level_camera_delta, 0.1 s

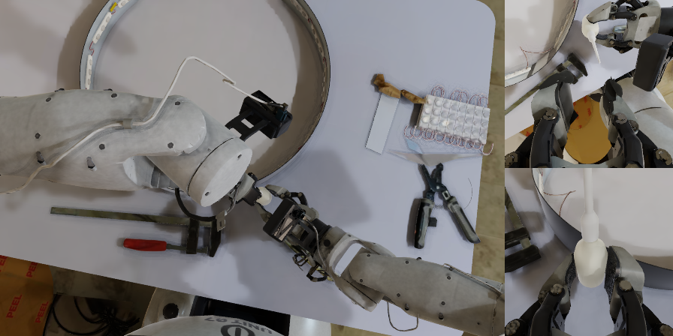R 22 807 91, -75 30 60, 60 -9 79, 32. L -18 648 92, 18 98 0, 75 -14 -64, 29. Camera 897, 0 98 18, 100 0 0

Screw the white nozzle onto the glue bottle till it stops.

R492496499501499499468 L500500500500500500498
